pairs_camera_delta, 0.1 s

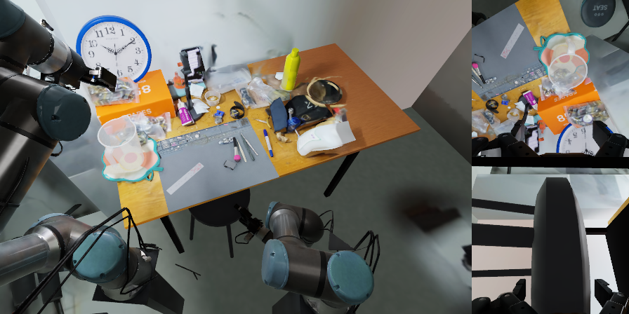R -7 273 1464, -75 -57 34, 4 -55 -84, 88. L -360 -182 715, 3 10 100, -100 -9 3, 88. Camera 927, 2 -56 -83

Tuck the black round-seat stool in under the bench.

R: position x=+14 y=+6 z=-3 rotation rx=-0.2 ry=+0.0 rz=-0.5 grip=-1
